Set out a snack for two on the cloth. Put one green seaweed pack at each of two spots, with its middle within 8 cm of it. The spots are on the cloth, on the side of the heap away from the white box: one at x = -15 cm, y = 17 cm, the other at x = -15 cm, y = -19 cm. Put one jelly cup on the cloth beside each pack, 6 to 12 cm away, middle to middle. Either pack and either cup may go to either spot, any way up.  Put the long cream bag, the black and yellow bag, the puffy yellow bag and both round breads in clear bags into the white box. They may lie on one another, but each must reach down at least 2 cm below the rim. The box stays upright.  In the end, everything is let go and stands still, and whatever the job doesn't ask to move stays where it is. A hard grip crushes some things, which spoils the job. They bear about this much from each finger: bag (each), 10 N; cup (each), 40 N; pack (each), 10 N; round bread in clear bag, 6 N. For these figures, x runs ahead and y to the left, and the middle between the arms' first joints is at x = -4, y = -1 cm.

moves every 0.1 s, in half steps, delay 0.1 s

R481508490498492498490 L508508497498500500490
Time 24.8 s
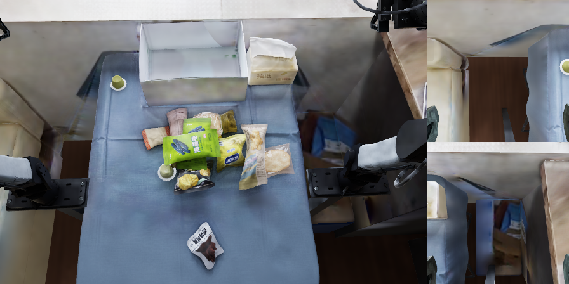C568 R602642380497588546600501505098 L380641373500588547600498503098

R460516483496486496490 L517514492494502501490
R426528466493472493495 L528526485490500501495
R404530453493464489500 L538530480488500501500
R386534441492456487500 L547538470486498502500
R380542437492454487500 L552542464484498502500
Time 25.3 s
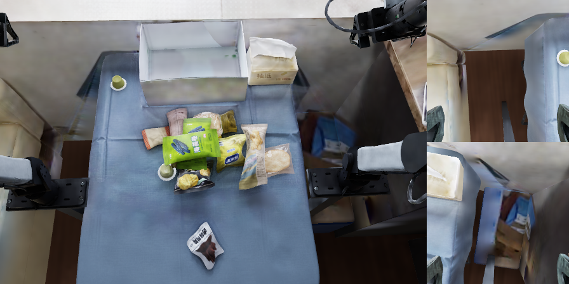C568 R588648374491592539597498525089 L385645372502591541600499499089

R376548434493454489500 L560548459480496502500
R376548436493456491500 L562554459478494503500
R375546442495456493500 L562556459478494503500
R375546444495456494500 L561558457478492503500
R373550444496454496500 L561556457478492503500
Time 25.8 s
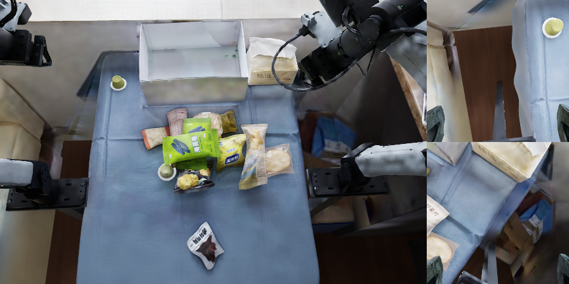C568 R560659360484595527577495563089 L400657365502596526600499493089

R371554442494454497500 L562554459480492502500
R370554441494452499500 L558552461480492502500
R368556439494450501500 L554554466480492502500
R372554438494450501500 L551552470480492502500
R374552436494448503500 L549550474482492502500
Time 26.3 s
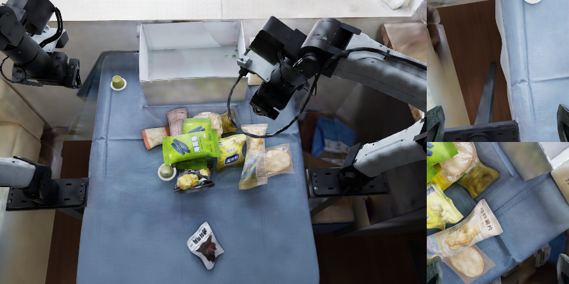C568 R531671348478596517549496587089 L413668357501599511600500490089

R384544441494450505500 L546542477484492502500
R393534446497452506500 L542540477486494500500
R408520454497458508500 L538534480488494499500
R415508462499462512500 L534530480488494499500
R441494477499474512500 L525522487490494499500
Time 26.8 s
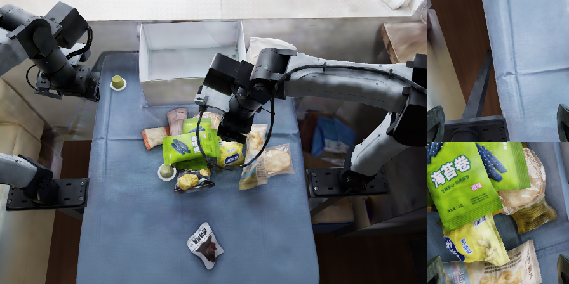C568 R511683338476597507522499598089 L422675353499600503599501490089

R462486486499484510500 L513514490494494497500
R475480493499490508500 L507508493496494496500
R475478495501494508500 L505506493
R477480495501494508500 L504504496
R479484494501494508500 L504504496
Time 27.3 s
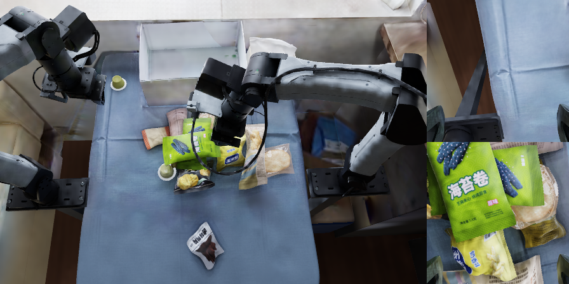C568 R507683336473596505515499599089 L424677352499600500600501491089

R485488496499496506500 L504504498
R490492497 L502502498
R492494499
R496498498
hold
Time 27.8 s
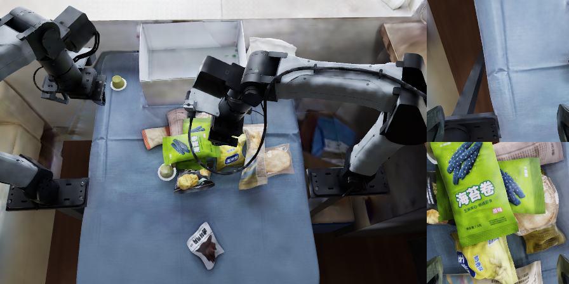C568 R506682336471596504513500599089 L424677352500600499600500493089

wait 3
R477498495503494492500
R454496487504490485500
R423496479509480471500
R405496477514474462500
R404512485516472466500
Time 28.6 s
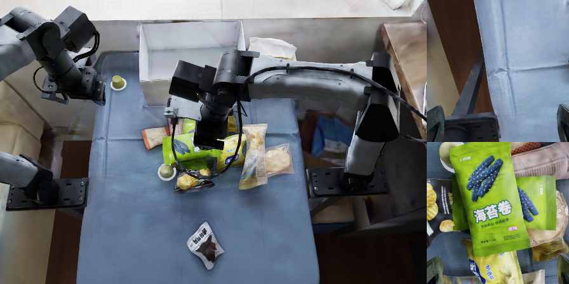C568 R496680331482598501505500600089 L424677352500600499600500493089

R419532493515472472500
R460544507512480479500
R485548512510488483500
R506528513509494487500
R509512511507496491500
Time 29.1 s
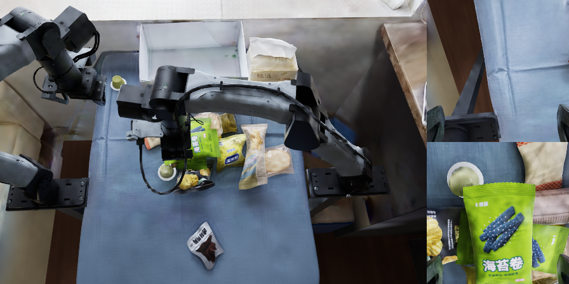C568 R482688329498600504489496599089 L424677352500600499600500493089

R509502509506498495500
R509502507506498495500
R511502507506500495500
R511502507506500495500
R509502507
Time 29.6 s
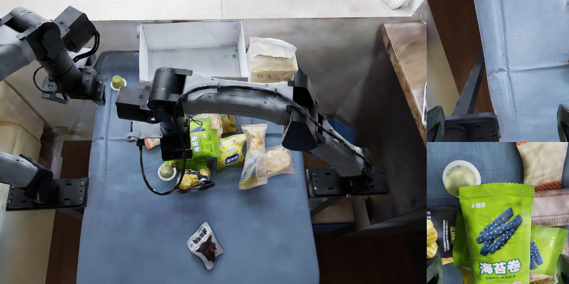C568 R482688329498600506488494599089 L424677352500600499600500493089

R509502505
R506502501
R504502502
R504502500
R504502500
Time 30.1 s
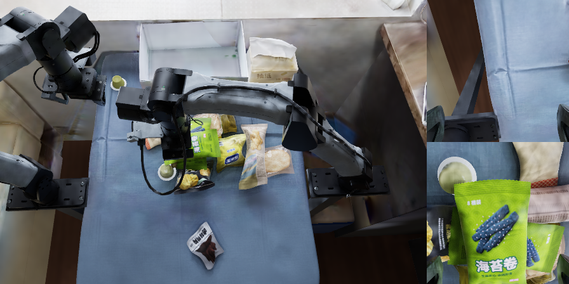C568 R482688330499600507488493599089 L424677352500600499600500493089

R504502500
R504502500
hold
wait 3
R502516500
R506534499
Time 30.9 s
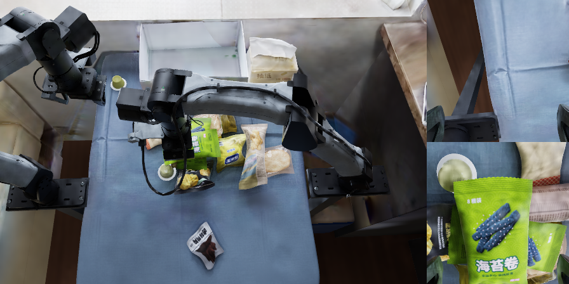C568 R483689330501600507488493599089 L424677352500600499600500493089

R506544501
R504532502501500506500
R498516502501500510500
R494508503501500510500
R492500503501500510500
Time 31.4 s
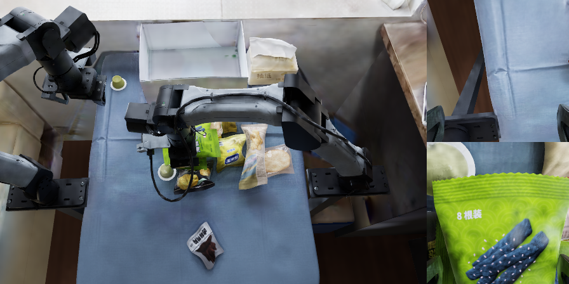C568 R486703329505600506488494599089 L424677352500600499600500493089

R492496503501500508500
R492492503501500508500
R492490503501500508500
R492490503501500506500
R492490503501500506500
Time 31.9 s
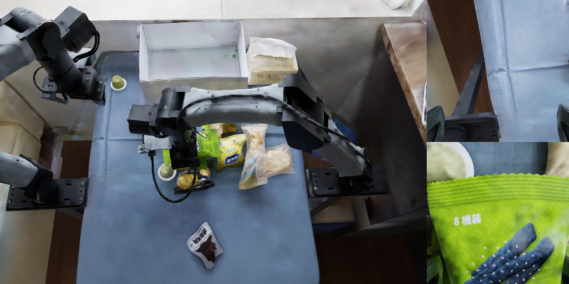C568 R486704329503600507488494599089 L424677352500600499600500493089

R492490503501500506500
R492490503501500506500
R492490503501500506500
R494490503
R496492502
R498492502
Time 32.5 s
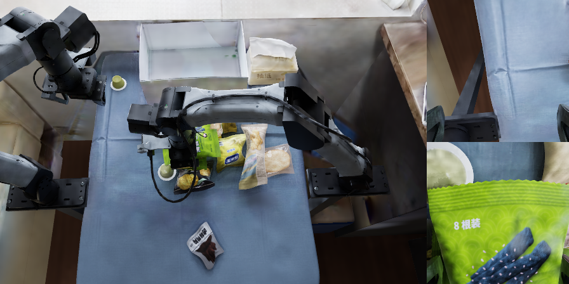C568 R485704330502600507488493599089 L424677352500600499600500493089

R498492502
R498494500
R498494500
R498496500
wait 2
R498498500500502500495
R498498500500502500495
R498498500500502500495
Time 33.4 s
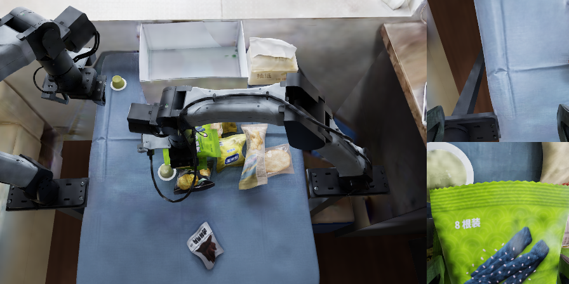C568 R485703330501600507488493599085 L424677352500600499600500493089

R498498500500502502495
R498498500500502502495
R500498500500500500495
R500498500500500500495
R498498500500500500495
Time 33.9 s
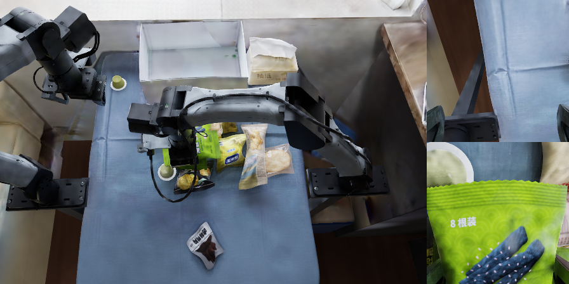C568 R485703330501600507488493599077 L424677352500600499600500493089

R498498500500500502495
R498498500500500502495
R500498500500500500495
R488486501501500506509
R476474503501500512500
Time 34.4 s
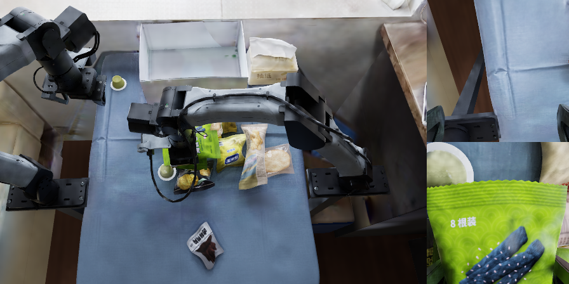C568 R485703330501600507488493599076 L424677352500600499600500493089

R486452502500500504500
R502438500500500496500
R506446499
R506470499
R506496499
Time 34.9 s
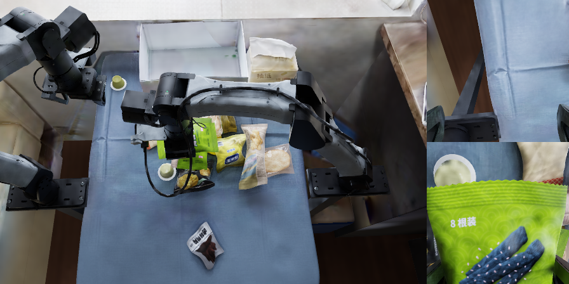C568 R483690330498600507488492599076 L424677352500600499600500493089

R504506500
R502508500
R504510500
R502512500
R502512500
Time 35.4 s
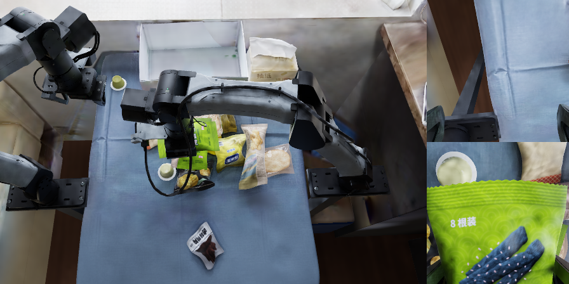C568 R484689330498600507488492599076 L424677352500600499600500493089

R502510500
R502512500
R500510500
R500510500
R500510500
R500512500
R500510500
R500506500
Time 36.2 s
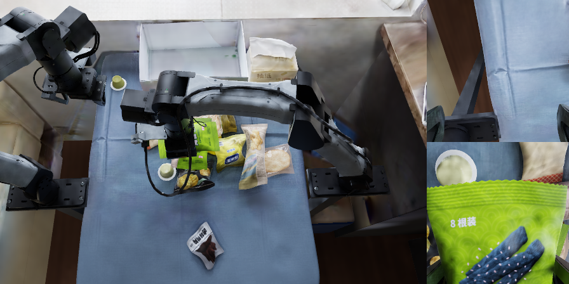C568 R484690330499600507488493599076 L424677352500600499600500493089

hold
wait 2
R518500484 L519502494
R536500466498502500500 L539502485
R573496433 L571504474
R592470407497502506500 L595504471502494498500
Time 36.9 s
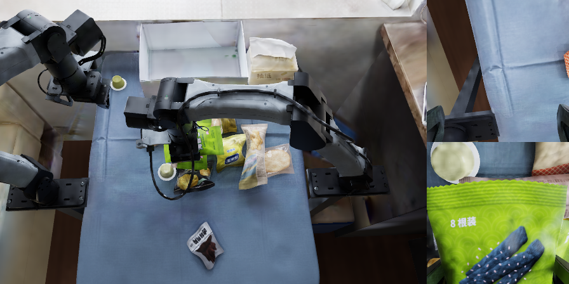C568 R488695327505600507488494599076 L428678349500600498599500489089

R608454387495504511500 L621502466503490494500
R617458380495506511500 L635496464503486492500
R623474379493510507500 L642496459503484492500
R625488379491512505500 L646496459501482492500
R623506381491514505500 L644500457501482492500
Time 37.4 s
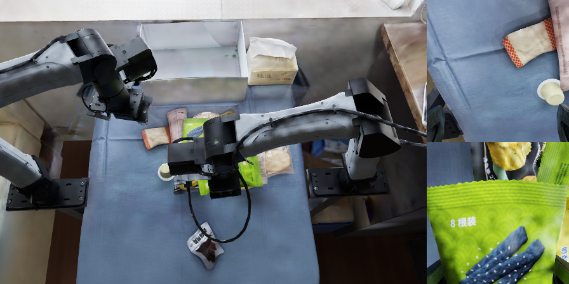C568 R511691305504600507487494599076 L454680340500600498599500484089

R621522383489516505500 L642502459501482490500
R605548401490516503500 L631506463501484490500
R590568421490516501500 L619510466501484492500
R563578452492516501500 L596518475501486494500
R545578473494514499500 L580526481501488494500
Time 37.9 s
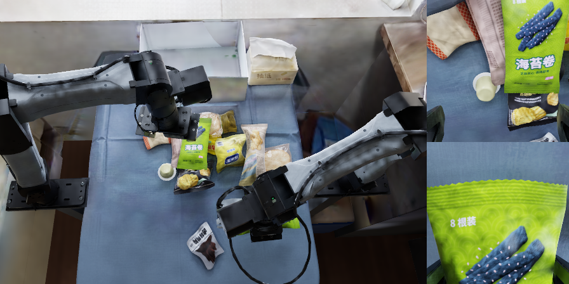C568 R532701284501600503490497599076 L480684330503600498599497486089

R527560489494510501500 L549532492499488494500
R519550494496506498500 L530534501500490496500
R518534498 L513522505500492498500
R516520498 L500518502500494502500
R514508498 L498512502500494502500
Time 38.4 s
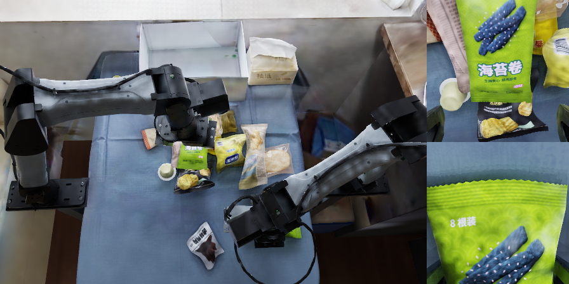C568 R535712282501600502495498600076 L488689328507600499599493489089

R512506497 L500510502
R512506497 L500508502
R512506497 L500506502
R510504497 L500506502
R506502497 L500504502
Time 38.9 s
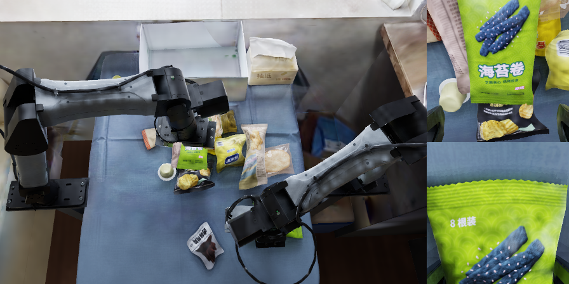C568 R536713282502600501495499600076 L488690328507600499599493491089

L500504502
hold
hold
hold
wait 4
R500498500500500500514 L504518502
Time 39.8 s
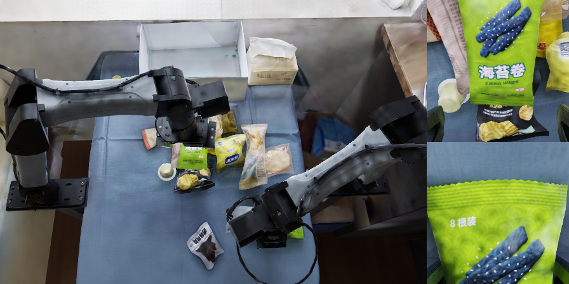C568 R536713282502600501495499600076 L488690328506600499599494491089

R500498500500500500512 L506536503
R500498500500500500506 L504550502
L500556500
L500548500
L498542498
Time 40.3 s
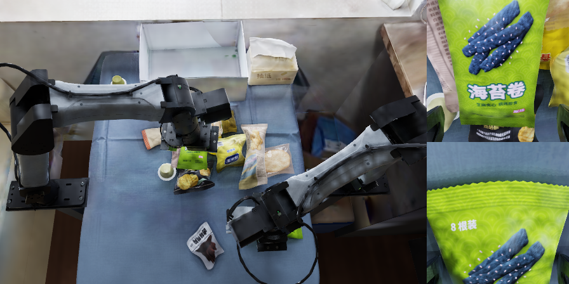C568 R536713282502600500495500600089 L490700329507600499599493491089

L498532498
L496526498
L498520498
L498516498
L498508498
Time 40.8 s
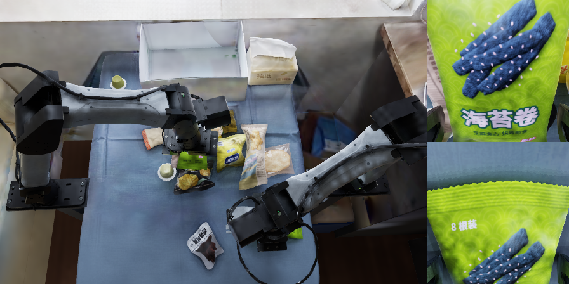C568 R536713282502600500495500600089 L490706329507600499599493491089

L498504498
hold
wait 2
R483488492497500506500 L498502498498502500495
R468476484495500511500 L500502500498502500495
R470446487495512509500 L500500500498502500495
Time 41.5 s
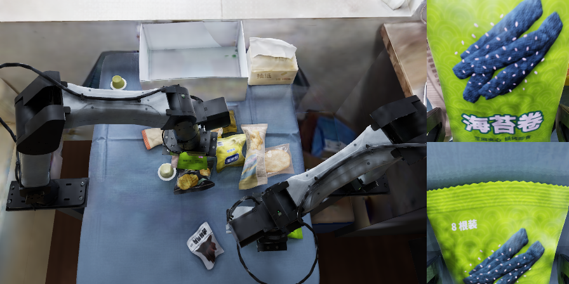C568 R536713281501600500495500600089 L489706328506600499599494491085

R477418491497524506500 L502498500498502500495
R496402519496554504500 L502498500498502498495
R507400545494578505500 L502498500498502498495
R515424557494598505500 L502498500498502498495
R511446557496610502500 L502498500500502498495
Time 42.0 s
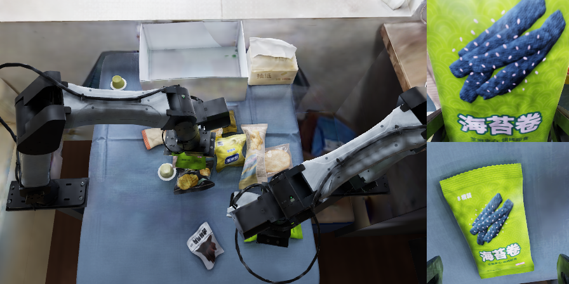C568 R537697285500600499520501598089 L489707328506600499599494491077

R518464564498614500500 L502498500500502500495
R527468575498618498500 L502498500500500500495
R534470587500616498500 L502498500500500498495
R543476594499612494500 L502498500500500498509
R544486585499600492500
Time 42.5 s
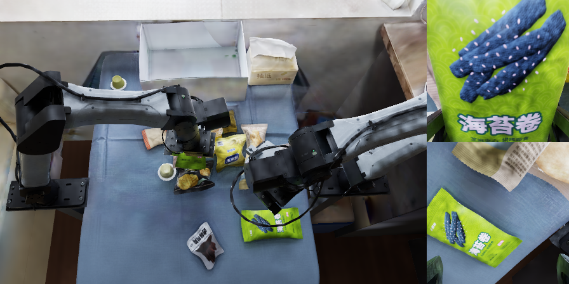C568 R542687299497600498579503561089 L489707328506600499599494491076

R541488578499590494500
R535492562501574494500
R530494553501562494500
R520502534501540494500 L517486504501500494500
R512504519501522494500 L529472509503500490500
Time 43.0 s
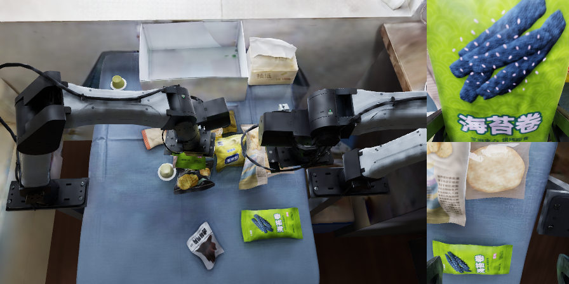C568 R549683313498600499599502511089 L489707328506600499599494490076

R507506511501510494500 L521450506501500494500
R507508509501508494500 L506432501500500502500
R507508509501506494500 L494434499
R507508509501506494500 L494444501
R507508507501504494500 L498460504
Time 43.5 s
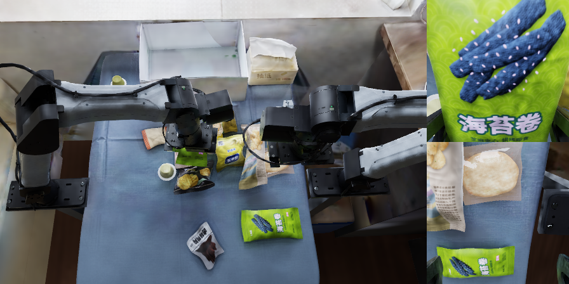C568 R549683314498600499600502507089 L490699328505600498599495490076

R505506506 L500466504503498494500
R502506504 L505466506503498494500
R502504502 L504468504503500494500
L504468504503500494500
L504468504503500494500
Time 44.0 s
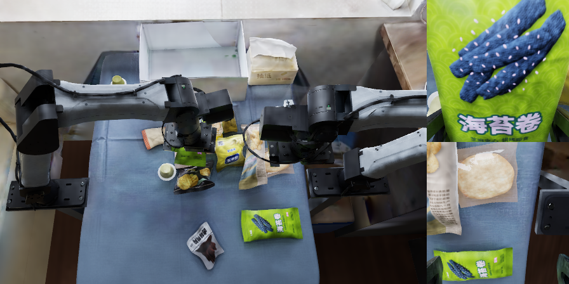C568 R550684314500600499600500506089 L490698328504600497599496490076

L504470504503500494500
L504476504503500494500
L502488504
hold
hold
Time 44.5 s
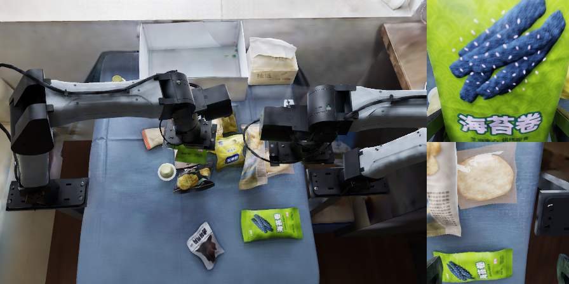C568 R550684315500600500600500505089 L490694328507600498599493490076

hold
R481500506500498500495 L482504484502512502500
R463500512500498498495 L466504466502524502500
R428498524500498496495 L430508432505546506500
R397488534500498500495 L413510407504562504500
R372486541502496502495 L394514387507578505500
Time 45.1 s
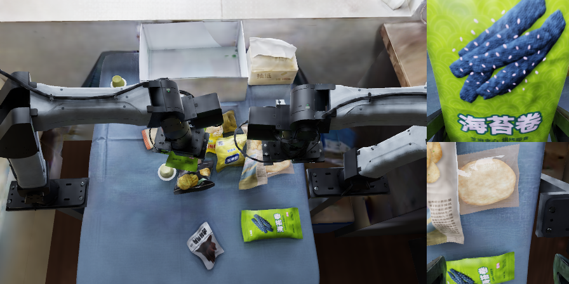C568 R543686317509600498600491504081 L482694319506600498596494472076

R360488546502496502500 L386516382507586505500
R366494546502494500500 L382520383507596507500
R378502544502494498500 L384524387507600507500
R407514533502494498500 L398530401507604507500
R425524529 L410536416507606507500
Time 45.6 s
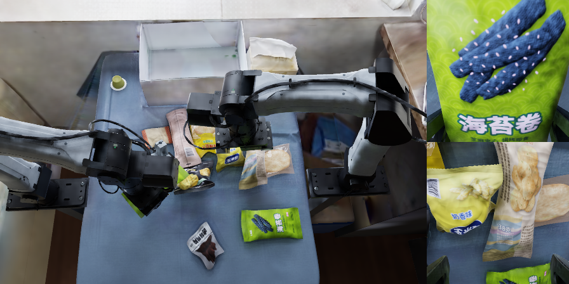C568 R521687324514599499599486504079 L461694296504600498566496425076

R454530519502496504500 L417552425505590507500
R467530514503496508500 L415564427505574507500
R477516511501496508500 L429576446505556507500
R491508507 L446584466505546507500
R493506505 L467578490505530507500
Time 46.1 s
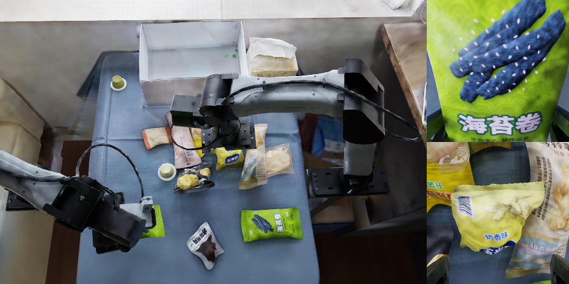C568 R514693326514599500599486504079 L447704278503600497514497401076

R493506505 L474570501507522509500
R493506505 L477552509507512511500
R493506505 L477538509507508511500
R494504505 L481528508505504509500
R496502502 L483526508505502509500
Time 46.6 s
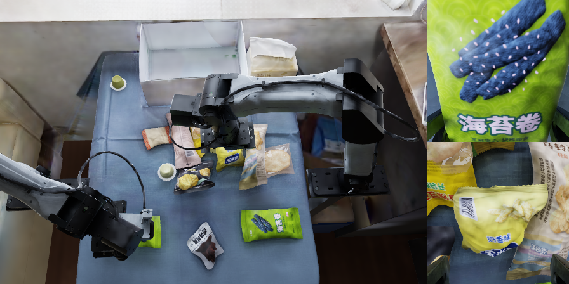C568 R514693327514599500599486505079 L446710277503600497506497400076

L481526508505502509500
L483526508505502509500
L485520506505502507500
L492510503
L496504500
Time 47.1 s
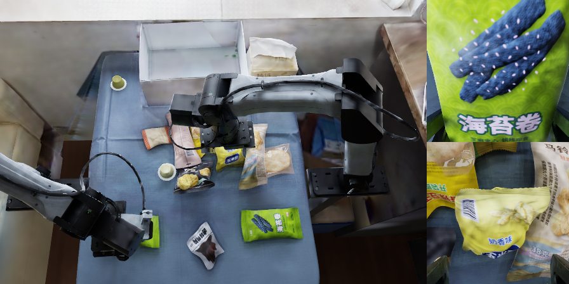C568 R514694327514599500599486506079 L444713278499600500505500400076

hold
hold
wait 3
R500516502500504500500 L500500500500500500518
R498534504500508502500 L500500500500500500518
R504550504500510498500 L500500500500500500510
